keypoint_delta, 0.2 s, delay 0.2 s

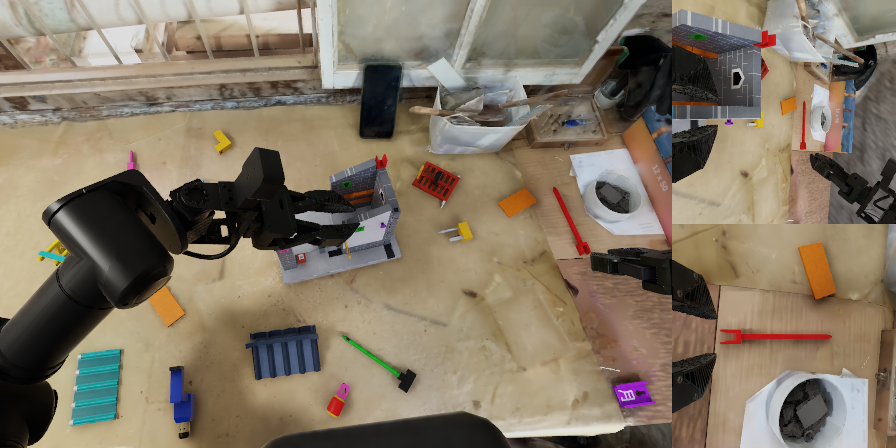R 503 672 231, -8 88 47, 99 1 16, 34. L 25 554 254, 84 49 21, 24 1 -97, 25. Camera 718, 0 91 40, 100 0 0

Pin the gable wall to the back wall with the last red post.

R500509506504501501495500499 L500500500501500496499500504
